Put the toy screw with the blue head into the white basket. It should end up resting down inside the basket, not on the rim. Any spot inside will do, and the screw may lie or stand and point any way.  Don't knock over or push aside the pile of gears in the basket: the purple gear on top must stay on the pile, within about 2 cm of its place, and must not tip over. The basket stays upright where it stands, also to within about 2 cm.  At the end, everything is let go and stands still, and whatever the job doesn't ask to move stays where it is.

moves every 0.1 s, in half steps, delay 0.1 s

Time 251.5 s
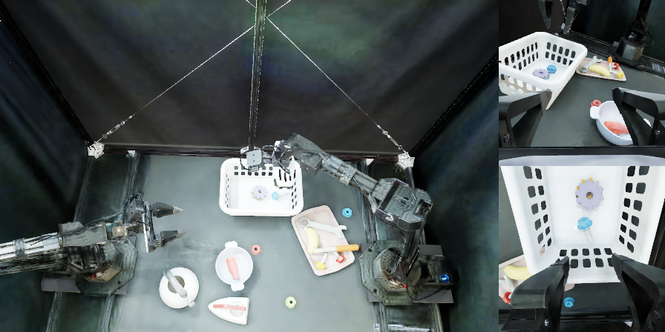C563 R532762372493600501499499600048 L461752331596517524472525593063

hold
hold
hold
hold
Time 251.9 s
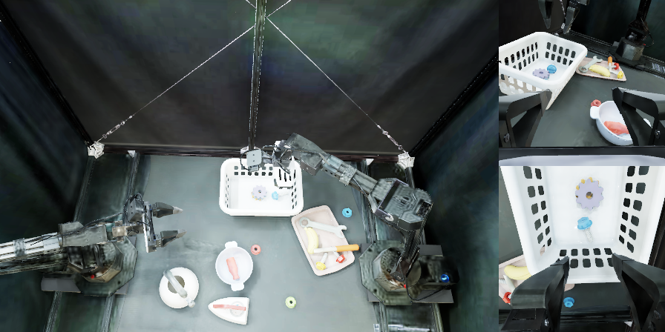C563 R532762372493600501499499600048 L461752331596517524472525593063

hold
hold
hold
hold
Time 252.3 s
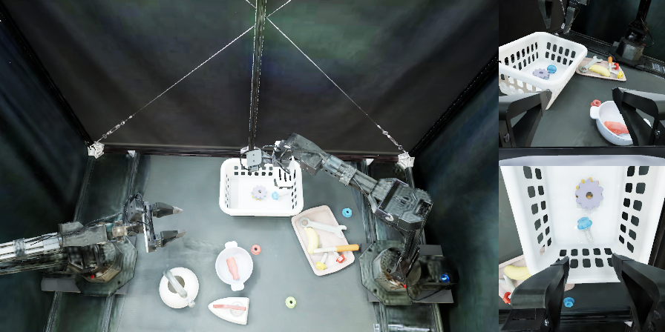C563 R532762372493600501499499600048 L461752331596517524472525593063

hold
hold
hold
hold
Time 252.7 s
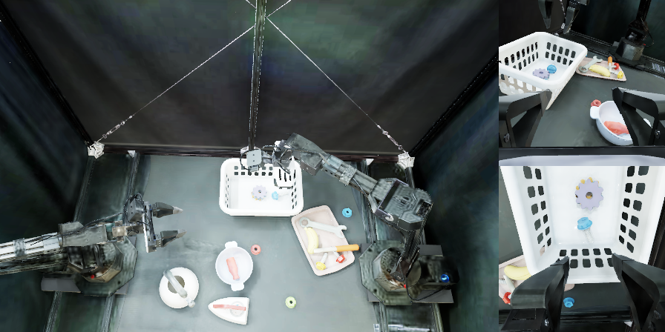C563 R532762372493600501499499600048 L461752331596517524472525593063

done
